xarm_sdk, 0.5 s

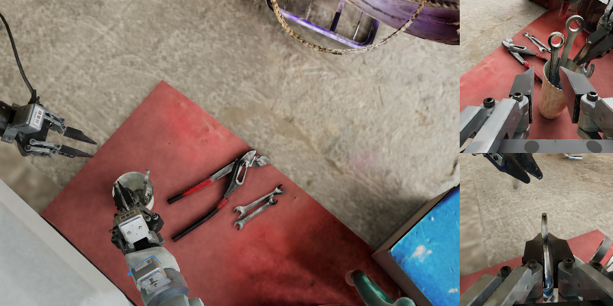R 183 81 187, 34 86 -37, 94 -35 3, 6. L 198 160 218, 42 -79 -44, -83 -53 15, 24. Camera 162 -209 1362, 17 15 -97, 66 -75 0
right.set_servo_cartesian([182.9, 81.4, 186.8, 175.2, -68.0, 73.8])
right.set_gripper_position(51)
left.set_servo_cartesian([197.8, 160.4, 218.0, 161.5, -62.0, -41.0])
left.set_gripper_position(199)

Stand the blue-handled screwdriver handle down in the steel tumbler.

right.set_servo_cartesian([179.2, 86.5, 175.2, 168.1, -65.8, 79.9])
right.set_gripper_position(17)
left.set_gripper_position(197)
